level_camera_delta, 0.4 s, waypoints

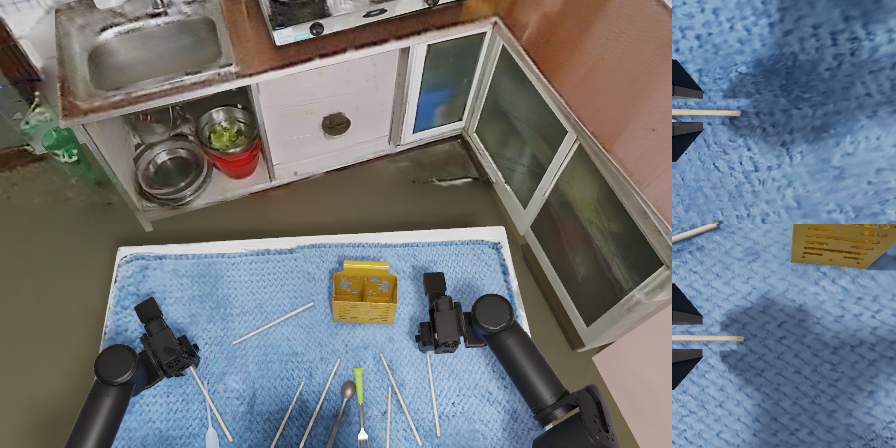R 213 1222 367, -1 100 5, 100 0 6, 19. L -356 1221 322, -3 100 4, 82 0 57, 18. Camera 1285, -1 87 50, 100 1 0

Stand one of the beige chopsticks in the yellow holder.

R500500500500500500499 L496550511496501496499
